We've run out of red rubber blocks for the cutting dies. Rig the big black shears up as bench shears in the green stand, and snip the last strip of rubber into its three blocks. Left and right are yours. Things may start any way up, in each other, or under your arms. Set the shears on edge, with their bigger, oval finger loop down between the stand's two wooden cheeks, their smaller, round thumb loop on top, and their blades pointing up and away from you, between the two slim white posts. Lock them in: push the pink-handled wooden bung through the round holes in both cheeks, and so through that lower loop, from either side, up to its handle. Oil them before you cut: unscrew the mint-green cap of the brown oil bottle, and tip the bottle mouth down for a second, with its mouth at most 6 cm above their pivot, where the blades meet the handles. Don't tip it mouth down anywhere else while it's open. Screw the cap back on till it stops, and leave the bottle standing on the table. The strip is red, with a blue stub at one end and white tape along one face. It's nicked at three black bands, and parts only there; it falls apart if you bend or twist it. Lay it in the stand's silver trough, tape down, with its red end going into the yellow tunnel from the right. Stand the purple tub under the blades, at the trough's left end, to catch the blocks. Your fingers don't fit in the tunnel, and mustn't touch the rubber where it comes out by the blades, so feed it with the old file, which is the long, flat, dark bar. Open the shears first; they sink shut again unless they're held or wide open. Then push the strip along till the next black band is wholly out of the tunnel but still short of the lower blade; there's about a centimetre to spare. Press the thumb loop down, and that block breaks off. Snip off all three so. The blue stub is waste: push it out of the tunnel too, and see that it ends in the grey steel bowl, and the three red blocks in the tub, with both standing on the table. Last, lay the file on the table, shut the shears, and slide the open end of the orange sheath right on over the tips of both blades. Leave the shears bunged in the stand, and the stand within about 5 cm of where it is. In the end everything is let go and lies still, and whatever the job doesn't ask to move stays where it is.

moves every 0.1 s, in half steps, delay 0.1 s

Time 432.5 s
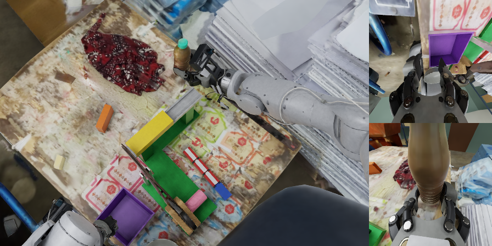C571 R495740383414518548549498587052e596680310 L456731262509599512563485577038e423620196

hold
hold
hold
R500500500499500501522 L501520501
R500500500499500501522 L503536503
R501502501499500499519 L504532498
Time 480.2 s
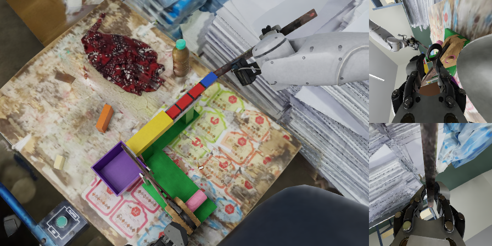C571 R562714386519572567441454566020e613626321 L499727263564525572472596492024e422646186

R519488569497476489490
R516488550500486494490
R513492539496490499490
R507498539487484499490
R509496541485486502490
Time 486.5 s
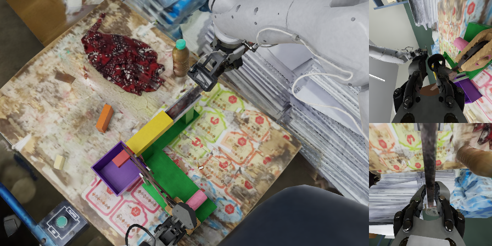C571 R527718366499600501429499571020e563604317 L504713273565525572471595492013e421641188

R507500501
R504500501
hold
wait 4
L500506497
L501512496
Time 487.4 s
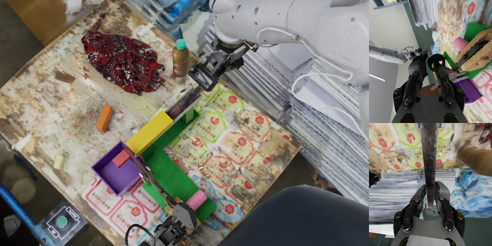C571 R528718366500600501429499571020e563604317 L505713273565525572471596492013e421641188

L501514496
L503516494
L504516493
L503516494
L503510497499500499487
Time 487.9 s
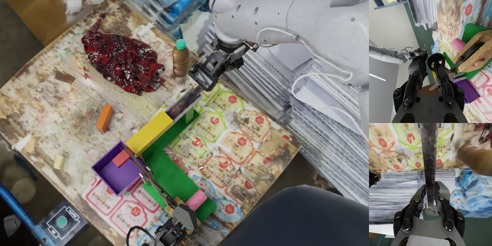C571 R528718366500600501429499571020e563604317 L505715273564525572472596493013e421643188

L501506499499500499487
L501504499499500501488
L501504499499500501488
L500502500500500500488
L500502500500496500490
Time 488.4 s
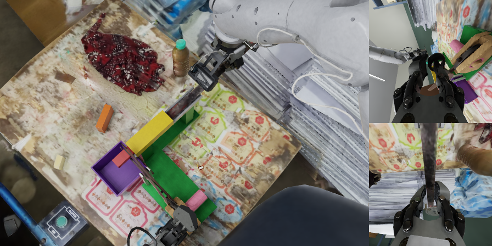C571 R528718366500600501429499571020e563604317 L505716272564525572472596492012e421643189

L501502501500494500490
L500500503500492500490
L502500504500492500490
L500498503500494500514
hold
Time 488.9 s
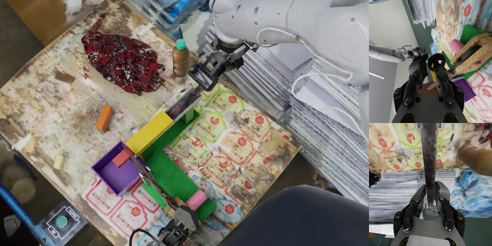C571 R528718366500600501429499571020e563604317 L505717273561525575472596490012e422645188

hold
L501500499500500500491
L501500499500500500489
L500500500500500500492
hold
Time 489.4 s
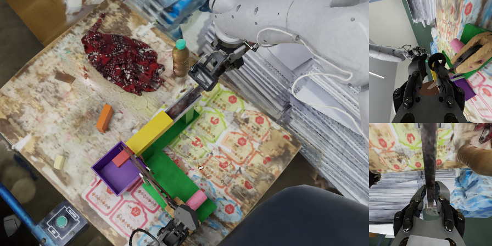C571 R528718366500600501429499571020e563604317 L505716273560525576472596490014e422645188

hold
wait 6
L504510496
L507518493
L507522493
L507524493
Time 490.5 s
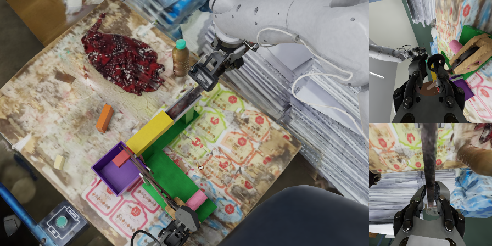C571 R528718366500600501429499571020e563604317 L506718272560525576472596491014e422646189

L504524496
L504524496
L501520496
L503516497
L503516497
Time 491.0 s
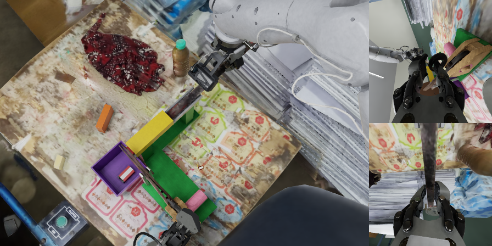C571 R528718366500600501429499571020e563604317 L507723271560525576472596490014e423649190

L500518497
L500512497
L501506499
hold
hold
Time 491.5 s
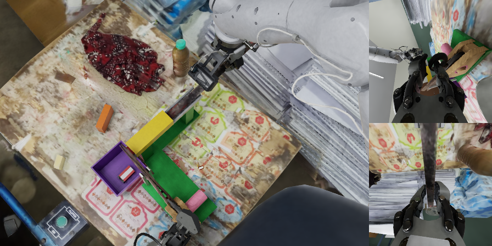C571 R528718366500600501429499571020e563604317 L506725271560525576472596490014e423650190

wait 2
L500484500
L500468503
L497456506
L496454507
Re483496492 L492454512
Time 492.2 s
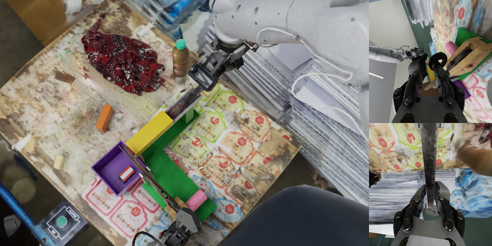C571 R528718366500600501429499571020e563604316 L506720272560526576472595490014e422647189

Re480496490 L489456515
R496500496 L492472512
R487500488 L495488506
R481500480 L497498503
R475498480 L497498503
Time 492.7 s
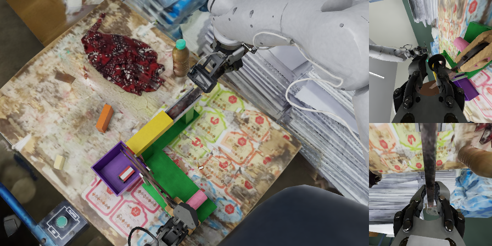C571 R527719365500600501430500571020e560604315 L505714274561525575472596491014e421643188

R475498480 L497498503
R478498483 L499498501
R481498485e475492483
R482498487e472492483
R490498491
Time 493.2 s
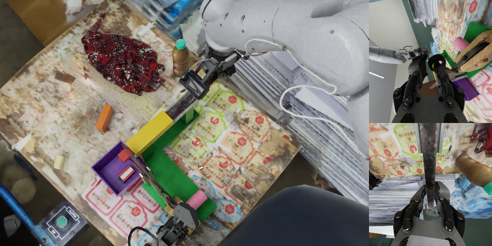C571 R522719361500600500429499571020e557602313 L505714274561525575472596490014e421643188

R491498489
R491498492
R496498496
R496498499
hold
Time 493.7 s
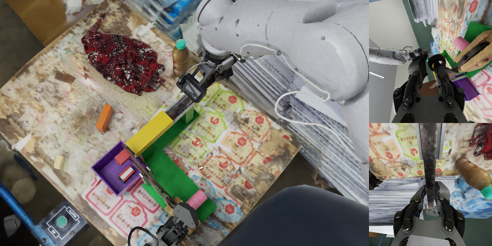C571 R521719359500600501429500571020e554602311 L505713274560525576472596490014e421643188

hold
R494498497
R496498496
hold
hold
hold
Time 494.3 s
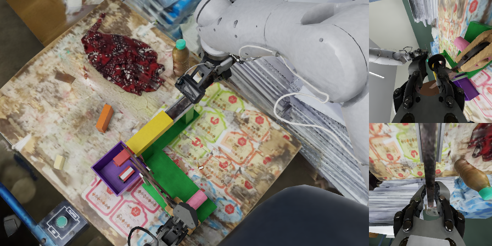C571 R520718358500600500429499571020e554601311 L505713274560525576472596490014e421643188

hold
L503508497
L504516493
L508522491
L508524491
L508526491
L507526490
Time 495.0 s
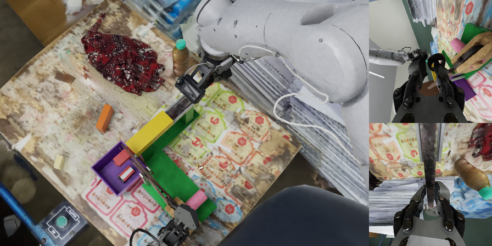C571 R520718359500600501429499571020e553601311 L505717273560525576472596491014e422645189

Re485500492 L507526490
Re484500491 L507526493
L507528493
L504530493
L504526493
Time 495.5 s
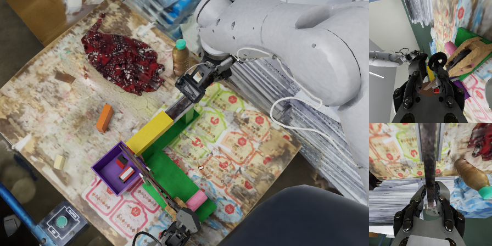C571 R520718359500600501429499571020e552601310 L506722272560525576472596491014e423649190

L504526496
L504518496
L503508497
L503488497
L503474500
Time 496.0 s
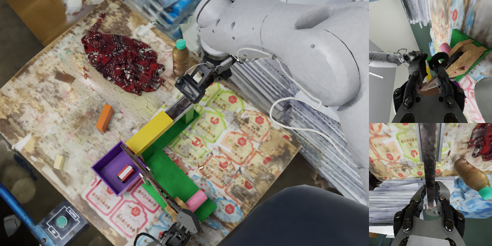C571 R520718359500600501429499571020e551601309 L506726271560525576472596490014e424651191

L501466501
Re488500492 L500466503
Re485500492 L497466506
L496466507e495484482
L495466509e495486482
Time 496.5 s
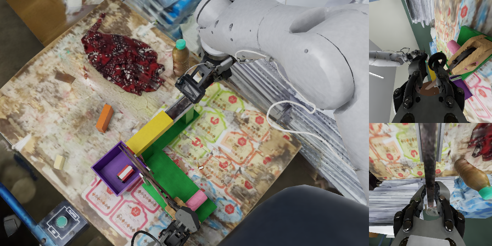C571 R520718359500600501429499571020e550601309 L506718272560526576472595490014e422646189

L493466510
R491500492 L496478507
R482500484 L500490503
R479500481
R475500480
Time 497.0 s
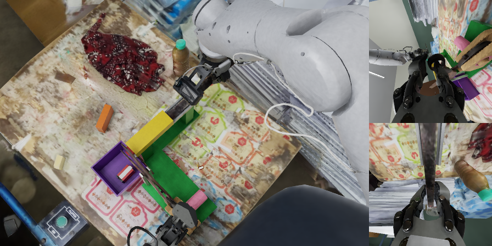C571 R519719357500600501430500571020e549601308 L505713274560525576472596490014e421644186

R475498480
R478498483
R481496485
R487496491
R487498491
